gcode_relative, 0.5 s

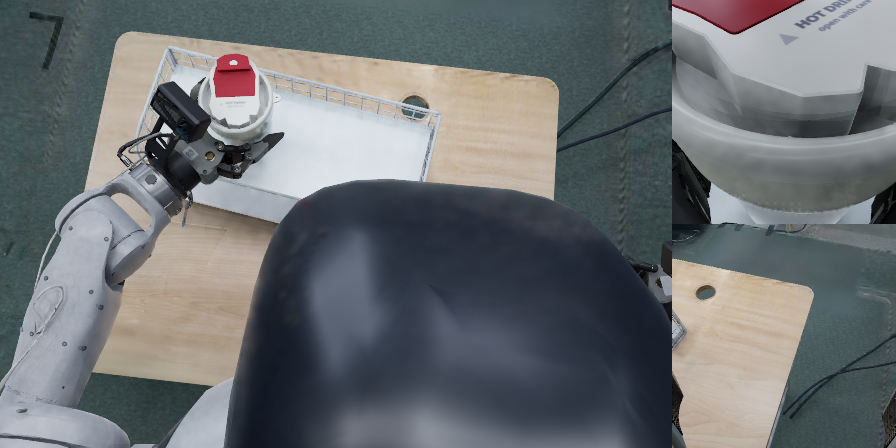R 351 -334 286, 92 28 -27, 29 -96 0, 121. L 441 183 302, 80 -60 -10, -60 -80 -1, 96. Camera 113 33 1147, 22 3 -98, 12 -99 0

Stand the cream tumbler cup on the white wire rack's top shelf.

T2 G91 G1 X4.1 Y-3.1 Z-9.7 A0.0 B0.0 C0.0 S55.1
